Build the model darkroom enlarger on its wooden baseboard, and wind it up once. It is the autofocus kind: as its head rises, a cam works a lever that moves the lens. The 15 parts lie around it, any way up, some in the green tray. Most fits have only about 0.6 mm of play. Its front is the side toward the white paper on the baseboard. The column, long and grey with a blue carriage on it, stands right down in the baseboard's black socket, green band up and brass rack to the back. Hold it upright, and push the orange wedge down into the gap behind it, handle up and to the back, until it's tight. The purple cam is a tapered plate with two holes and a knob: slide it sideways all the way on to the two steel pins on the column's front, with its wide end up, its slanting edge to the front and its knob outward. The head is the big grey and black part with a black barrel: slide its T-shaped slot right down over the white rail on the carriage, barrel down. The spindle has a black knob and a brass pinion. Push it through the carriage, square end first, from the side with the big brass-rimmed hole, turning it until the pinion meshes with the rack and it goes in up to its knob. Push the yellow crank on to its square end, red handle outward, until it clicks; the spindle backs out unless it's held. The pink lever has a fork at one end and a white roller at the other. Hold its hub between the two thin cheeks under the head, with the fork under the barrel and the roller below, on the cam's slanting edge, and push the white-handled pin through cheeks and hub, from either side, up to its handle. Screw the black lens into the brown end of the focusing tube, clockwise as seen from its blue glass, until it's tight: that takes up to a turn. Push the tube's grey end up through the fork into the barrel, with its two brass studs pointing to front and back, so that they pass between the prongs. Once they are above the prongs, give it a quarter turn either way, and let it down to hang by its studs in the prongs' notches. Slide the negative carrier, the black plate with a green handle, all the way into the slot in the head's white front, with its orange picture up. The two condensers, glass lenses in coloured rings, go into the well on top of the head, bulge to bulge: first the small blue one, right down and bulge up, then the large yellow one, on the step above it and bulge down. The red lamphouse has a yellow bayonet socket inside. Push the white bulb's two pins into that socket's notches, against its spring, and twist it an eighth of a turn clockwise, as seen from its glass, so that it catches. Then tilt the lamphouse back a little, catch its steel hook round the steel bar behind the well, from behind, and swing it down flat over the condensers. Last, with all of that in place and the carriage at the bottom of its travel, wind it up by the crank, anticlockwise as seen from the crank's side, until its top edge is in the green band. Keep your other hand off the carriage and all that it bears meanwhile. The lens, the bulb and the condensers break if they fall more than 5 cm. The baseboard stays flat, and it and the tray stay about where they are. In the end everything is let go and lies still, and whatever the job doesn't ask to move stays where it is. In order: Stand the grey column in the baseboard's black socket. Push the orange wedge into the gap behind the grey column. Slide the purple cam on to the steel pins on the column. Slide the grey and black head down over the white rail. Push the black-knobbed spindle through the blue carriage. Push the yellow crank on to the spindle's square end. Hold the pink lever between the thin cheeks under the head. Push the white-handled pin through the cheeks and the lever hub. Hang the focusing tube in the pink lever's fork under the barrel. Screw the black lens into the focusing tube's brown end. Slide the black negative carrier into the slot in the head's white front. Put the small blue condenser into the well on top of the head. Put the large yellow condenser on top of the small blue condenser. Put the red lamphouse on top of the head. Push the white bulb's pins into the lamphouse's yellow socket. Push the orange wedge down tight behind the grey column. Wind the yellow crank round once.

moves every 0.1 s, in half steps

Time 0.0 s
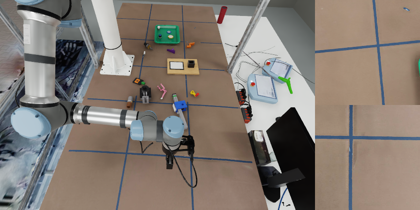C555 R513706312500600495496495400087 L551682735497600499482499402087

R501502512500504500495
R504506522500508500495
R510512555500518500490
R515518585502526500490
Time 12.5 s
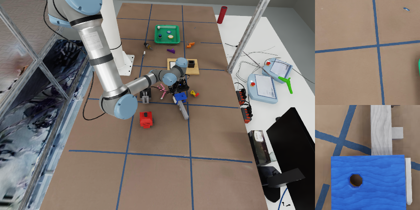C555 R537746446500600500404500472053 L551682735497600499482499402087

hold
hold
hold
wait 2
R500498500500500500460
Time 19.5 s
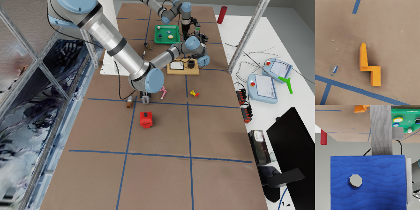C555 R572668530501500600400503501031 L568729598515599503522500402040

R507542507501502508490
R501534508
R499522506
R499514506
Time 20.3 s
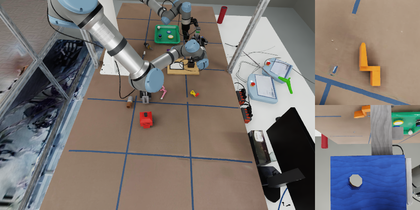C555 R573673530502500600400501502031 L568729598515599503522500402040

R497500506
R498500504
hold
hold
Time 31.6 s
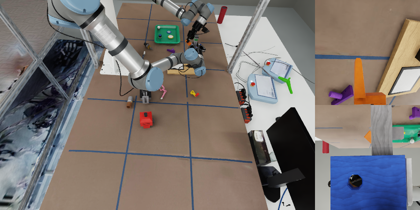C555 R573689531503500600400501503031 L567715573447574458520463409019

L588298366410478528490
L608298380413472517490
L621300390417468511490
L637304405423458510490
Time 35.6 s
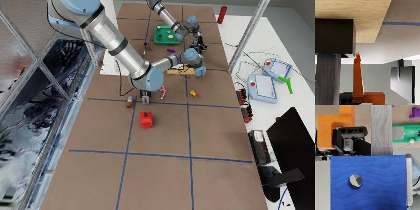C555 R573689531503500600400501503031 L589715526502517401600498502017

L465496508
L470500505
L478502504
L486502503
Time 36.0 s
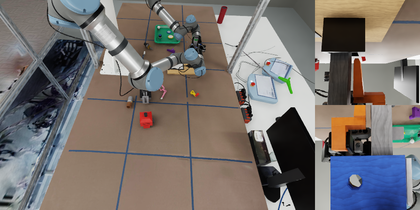C555 R573689531503500600400501503031 L586714526500517401600498500017

L494502503
hold
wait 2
L498504502
L498506502
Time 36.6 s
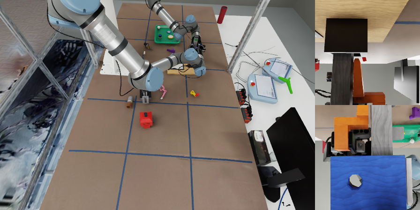C555 R573689531503500600400501503031 L585714526500517401600498500017

L496506502
L496506502
L498506500
L498506500
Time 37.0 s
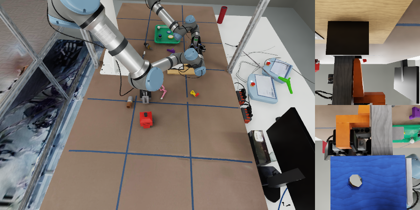C555 R573689531503500600400501503031 L585715527501517401600498500017

L498508500
L500512500
L500512500
L500514498
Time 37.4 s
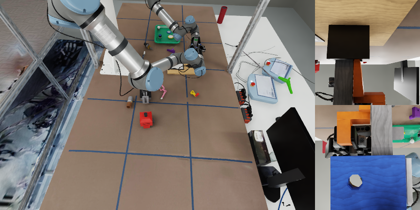C555 R573689531503500600400501503031 L585716527501517401600498500017

L500512498
L500510498
L500508500
L500504500
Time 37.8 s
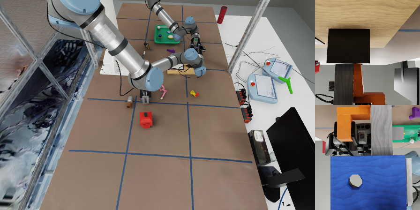C555 R573689531503500600400501503031 L585718527501517401600498500017

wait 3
L500506498
L500510498
L500522498
L498530498
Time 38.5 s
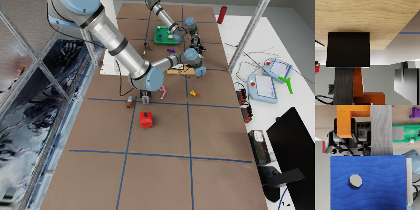C555 R573689531503500600400501503031 L585719527501517401600499500017

L498530498
L498526498
L500522498
L500518498
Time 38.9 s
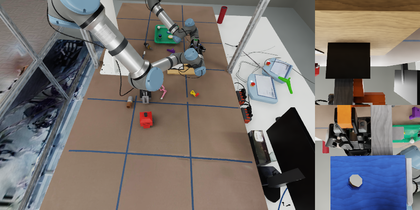C555 R573689531503500600400501503031 L584723527501517401600498500017

L500514498
L498512500
L498508502
L498506502
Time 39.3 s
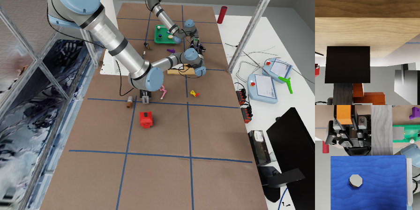C555 R573689531503500600400501503031 L584724527500517401600498500017

L498504502
L500504502
hold
hold
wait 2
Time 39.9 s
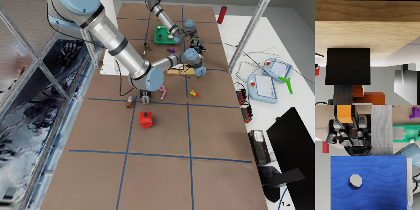C555 R573689531503500600400501503031 L584724527501517401600498500017

hold
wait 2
R500500500500500502514
R500500500500500502513
R500500500500500502513
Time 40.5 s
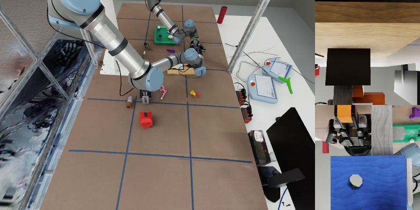C555 R573689531503500600400501503031 L584724527501517401600498500017

R500500500500500500513
R500500500500500500512
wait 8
L500500500
L500502500
L500504500
L500506500
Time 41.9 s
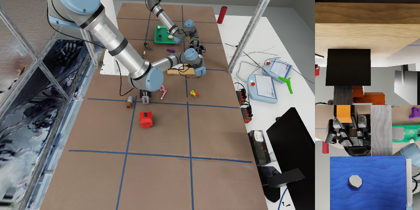C555 R573689531503500600400501503043 L584725527500517401600499500017

L498508500502500498490
L498510500
L498512500
L498512500
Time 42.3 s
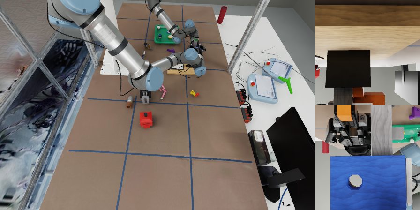C555 R573689531503500600400501503043 L584725527500517402600498500017

L498512500
L498508500
L498508500
L498508500
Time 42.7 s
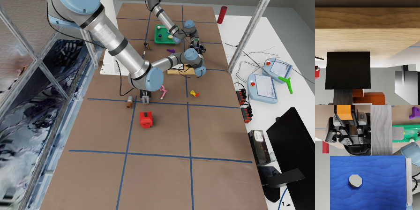C555 R573689531503500600400501503043 L584725527500518402600497500017

L498508500
L498508500
L498508502
L498508502
L498508502
L498508502
L496508502
L496508502
L496508502
L496508502
R498498498 L498506502
R496498498 L498504502
R496498498 L500502500
L500500500
hold
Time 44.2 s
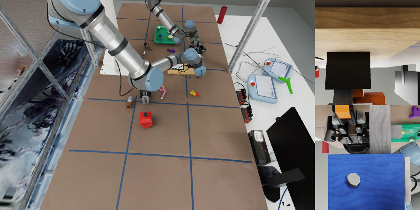C555 R573688531503500600400501503043 L585725526501518402600497500017

hold
hold
hold
hold
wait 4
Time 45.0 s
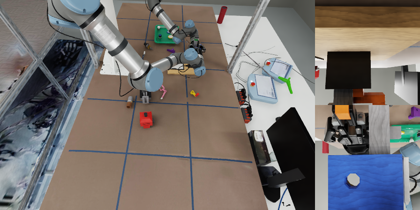C555 R573689530503500600400501503043 L584725526501518402600498500017

R499500494 L500502502500500500517
R500500486 L500502502500500500517
R500500466 L501500508500500500517
R498498448 L500498516500500500517
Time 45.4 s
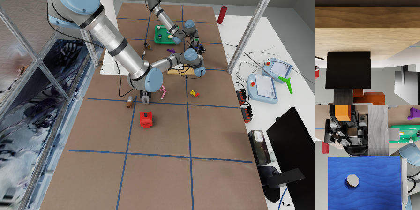C555 R573689529503500600400501503043 L584725527501518402600498500030

R501496432 L500496534500500500510
R500496424 L499490550
R501498432 L499488564
R500498442 L500486574
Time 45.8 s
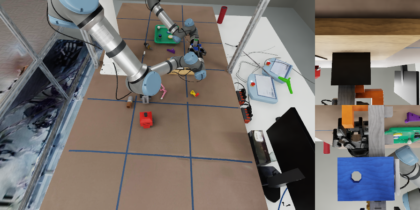C555 R572689521503500600400501503043 L584725532501518402600498500035

R502498460 L501488566
R501498474 L500490556
R502498486 L500492538
R501498492 L501494524
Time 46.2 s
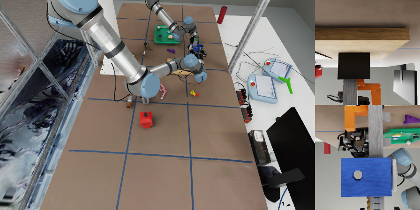C555 R572689517503500600400501503043 L584723539501518402600498500035

R502498496 L499496512
R502496498 L501498506
R502496498
hold
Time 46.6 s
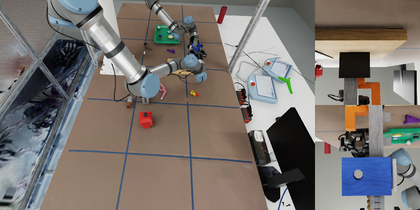C555 R573689517503500600400501503043 L584723540501518402600498500035

hold
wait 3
L494502503504502498500
L488504505508504497500
L471506515519508494500
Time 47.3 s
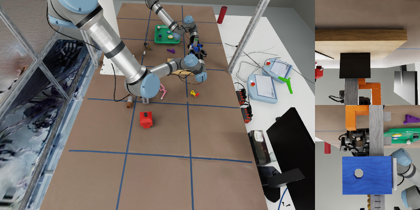C555 R573688517503500600400501503043 L584723540500519402600497500035

L455510527529512491500
L434514543545516487500
L418518557557522484500
L405518567564524481500
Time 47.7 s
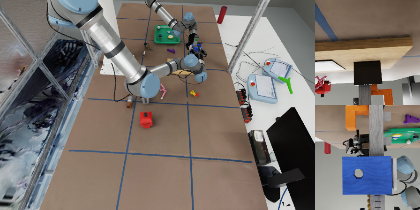C555 R573688517503500600400501503043 L579725543496532405600493494035

L400518575570526480500
L396516580570526480500
L396514582570528480500
L398510579570528480500
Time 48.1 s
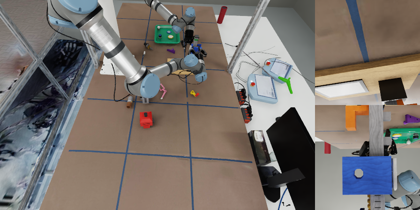C555 R573688517503500600400501503043 L566728554491562422597488480035

L400506581570528480500
L397506586574530480500
L393506588576530480500
L388502597582532479500
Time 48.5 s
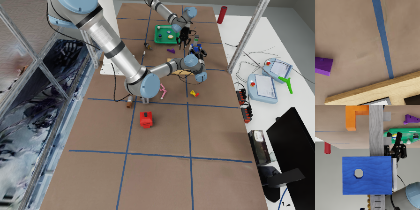C555 R573688517503500600400501503043 L554729565490583445593488465035

L384500603586534477500
L390496602584534479500
L396492600582532479500
L416492583567526483500
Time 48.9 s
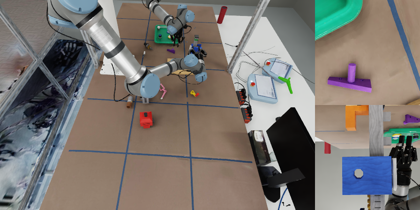C555 R573688517503500600400501503043 L542730577494597478587494451035

L435490565553520486500
L456492541533514492500
L474496523520510496500
L485498512510506497500
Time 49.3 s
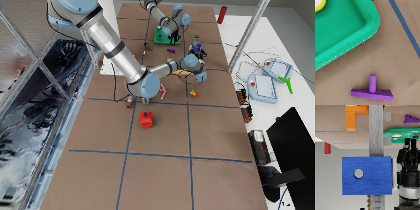C555 R573688517503500600400501503043 L536729583497600495583500445035

L492500505
L494500501
L496502500
L496502500
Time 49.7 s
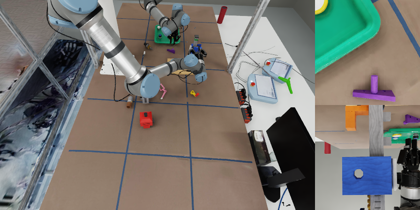C555 R573688517503500600400501503043 L535728583498600497583500444035

hold
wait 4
L504510504
L507518507502500500500
L514542519504500498500
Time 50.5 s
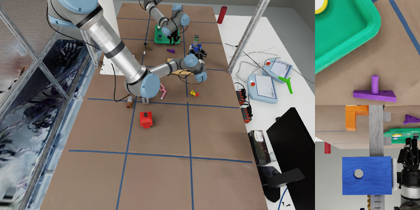C555 R573688517503500600400501503043 L535729584498600497582500443035

L519562528506498497500
L519572528506500497500
L517576526506498497500
L512572519
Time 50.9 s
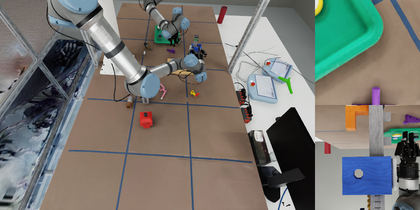C555 R573688517503500600400501503043 L537737587499600499583500444035

L507566511
L505560506
L502556500
L502546498
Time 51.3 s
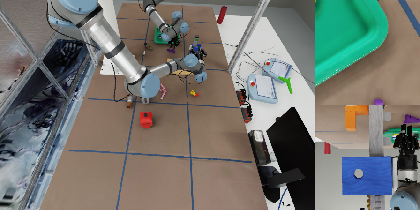C555 R573688517503500600400501503043 L538745588499600500583501444035

L502536498
L502524498
L502514498
L502508496
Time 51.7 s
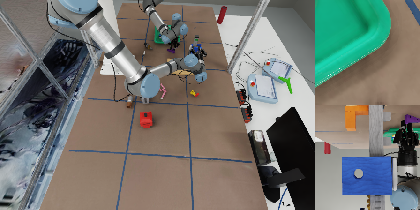C555 R573688517503500600400501503043 L538748588499600500583501444035

L502504496
hold
hold
hold
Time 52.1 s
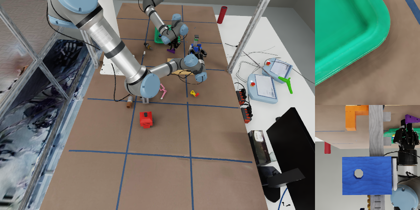C555 R573688517503500600400501503043 L538749588500600500583500444035

hold
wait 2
L500498502500500500465
L500498502500500500465
L500498502500500500465
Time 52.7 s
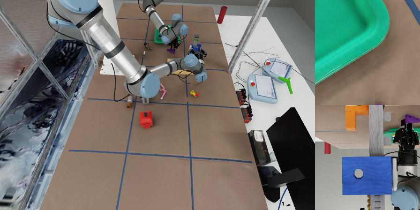C555 R573688517503500600400501503043 L538749588500600500583500444034

hold
L500500502500500500481
L500500504500500500486
L500500502500500500486
L500500502500500500486
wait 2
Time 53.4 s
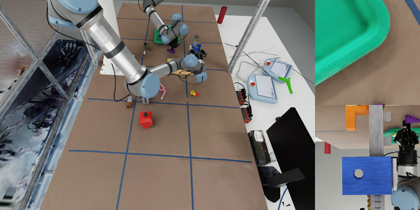C555 R573688517503500600400501503043 L538749588500600500583500444014

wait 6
L500486500
L500472500
L504450496499502494490
L507434491501502490490
L518438476501504472490
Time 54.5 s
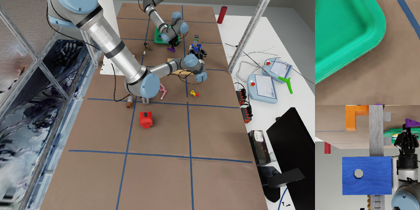C555 R573688517503500600400501503043 L538744587502600500583499444014

L528446463501506456490
L544452439496504430490
L552456420492504410490
L564454405485498395490
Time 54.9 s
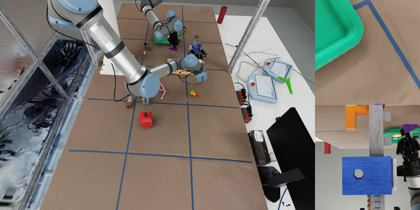C555 R573688517503500600400501503043 L543738581527596499578478442014

L569450392475496384490
L572444386465488379490
L574440381454482376490
L571438380444474377490
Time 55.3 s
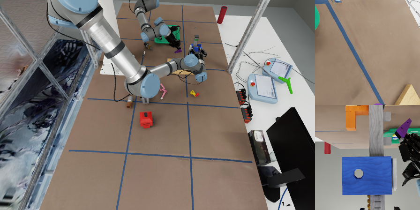C555 R573688517503500600400501503043 L552733570565576492562442447014

L569436380437470380490
L562440389432464389490
L557442393429462397490
L545454413437466416490
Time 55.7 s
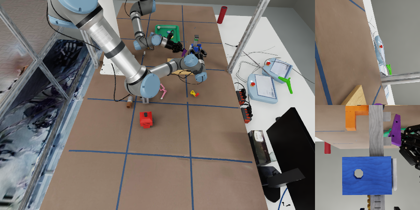C555 R573688517503500600400501503043 L563725554595528489524406477014

L537462430445470434490
L526474445461476454490
L521482451472484469490
L517490456482490482490
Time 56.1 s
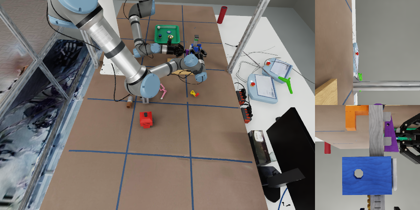C555 R573688517503500600400501503043 L567721546600504496504400497014

L516494458491494489490
L512498464493498495490
L511498471
L508498479
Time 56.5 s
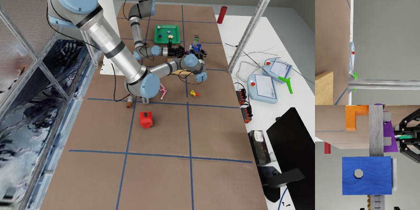C555 R573688517503500600400501503043 L568721542600500498500400500014

L507498487
L503498492
L501500494
hold
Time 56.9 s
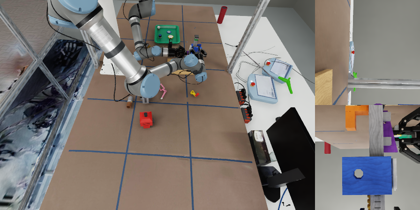C555 R573688517503500600400501503043 L569721541600500498500400501014

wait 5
L500498500
L502498498
hold
L502498496
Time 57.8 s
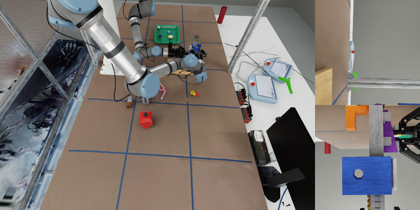C555 R573688517503500600400501503043 L569721540600500497500400501014

L501498494
L501500492
L501500490
L501500488
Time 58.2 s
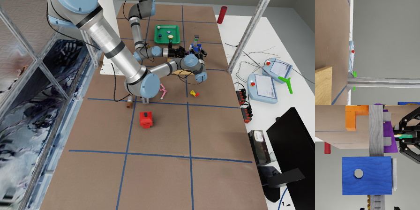C555 R573688517503500600400501503043 L569721539600500497500400501014

L501500488
L499500490
L499500492
L500500496
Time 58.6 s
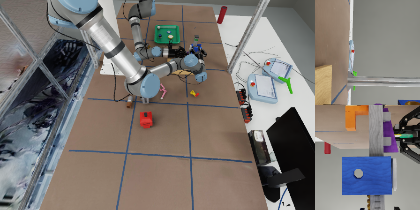C555 R573688517503500600400501503043 L569721538600500498500400501014

hold
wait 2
L500500496
L499500494
L499500490
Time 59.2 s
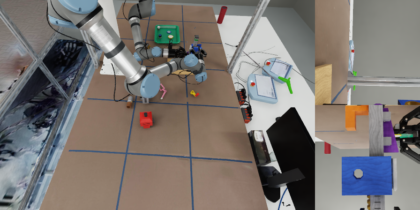C555 R573688517503500600400501503043 L569721538600500498500400501014

L498500486
L500500482
L500502482500502500490
L500502484
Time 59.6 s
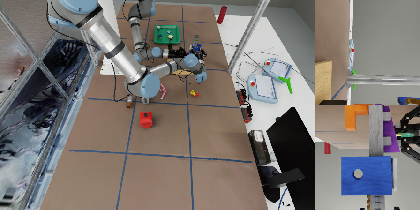C555 R573688517503500600400501503043 L569721536600500497500400501014

L498500486
L499500490
L499500494
hold
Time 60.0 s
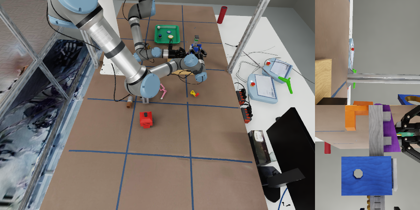C555 R573688517503500600400501503043 L569721535600500497500400501014

hold
hold
L500500498500502500518
L500502498500500500518
